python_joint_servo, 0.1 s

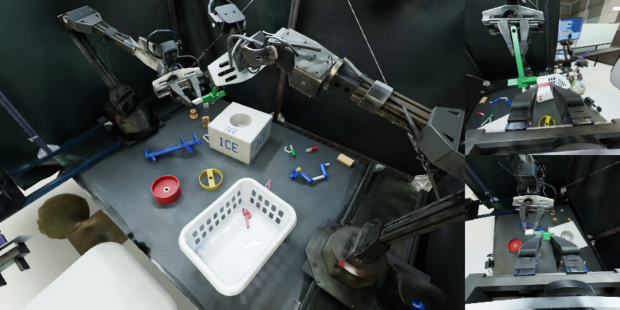R joints -2 -12 1 -12 47 15, 41 -5 376, 17 80 -58, 98 -21 0, 11. L joints 22 -20 46 65 -46 -54, 8 58 307, -33 -94 -2, -94 33 -3, 25. Camera -345 -354 654, 54 42 -73, 62 -79 0
right.servo_j([-0.034, -0.215, 0.017, -0.212, 0.820, 0.262])
right.gripper.move(0.011)
left.servo_j([0.376, -0.355, 0.796, 1.131, -0.796, -0.935])
left.gripper.move(0.025)

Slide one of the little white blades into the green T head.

right.servo_j([-0.042, -0.216, 0.019, -0.209, 0.817, 0.256])
right.gripper.move(0.000)
left.servo_j([0.372, -0.355, 0.796, 1.136, -0.802, -0.936])
left.gripper.move(0.000)
